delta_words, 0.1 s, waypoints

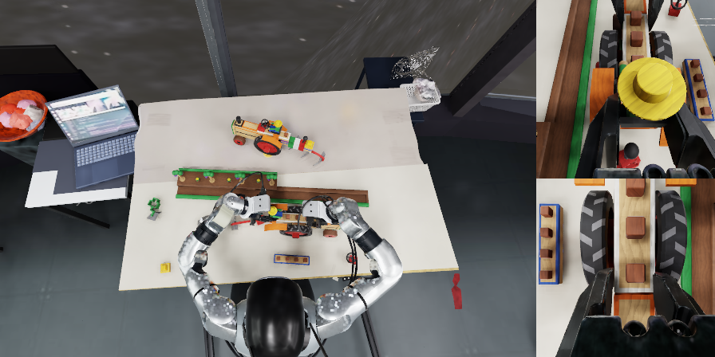R 119 911 216, -53 85 3, 6 1 100, 31. L 3 885 224, 80 60 -6, -6 -1 -100, 29. Camera 1031, -2 93 37, 100 2 0

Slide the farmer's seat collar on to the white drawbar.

R ccw 1 close 13 L right 1 tipaway 0 close 14
